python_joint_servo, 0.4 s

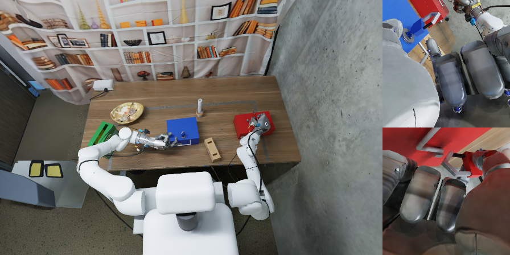R joints -68 -27 4 -120 -15 -57 -20, 549 -476 140, 67 5 -74, -15 99 -7, 5, tips -49 -154 230, -49 -164 230, -27 -142 136, -6 -143 132, 16 -145 129. L joints -18 56 122 -80 114 50 63, 454 66 145, 65 -75 -14, -74 -66 15, 36, tips -51 146 227, -49 192 228, -21 153 128, 0 156 123, 20 157 118. Camera -143 -14 1345, 47 -3 -88, -8 -100 -1
right.servo_j([-1.195, -0.474, 0.072, -2.086, -0.266, -0.999, -0.344])
right.gripper.move(0.005)
right.move_thumb(-0.049, -0.154, 0.230)
right.move_index(-0.049, -0.164, 0.230)
right.move_middle(-0.027, -0.142, 0.136)
right.move_ring(-0.006, -0.143, 0.132)
right.move_little(0.016, -0.145, 0.129)
left.servo_j([-0.307, 0.982, 2.136, -1.399, 1.994, 0.869, 1.107])
left.gripper.move(0.036)
left.move_thumb(-0.051, 0.146, 0.227)
left.move_index(-0.049, 0.192, 0.228)
left.move_middle(-0.021, 0.153, 0.128)
left.move_ring(0.000, 0.156, 0.123)
left.move_little(0.020, 0.157, 0.118)

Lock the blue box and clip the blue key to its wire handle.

right.servo_j([-1.195, -0.473, 0.070, -2.082, -0.260, -1.003, -0.336])
right.gripper.move(0.000)
right.move_thumb(-0.049, -0.153, 0.230)
right.move_index(-0.049, -0.164, 0.229)
right.move_middle(-0.027, -0.142, 0.137)
left.servo_j([-0.312, 0.985, 2.137, -1.396, 1.999, 0.870, 1.105])
left.gripper.move(0.038)
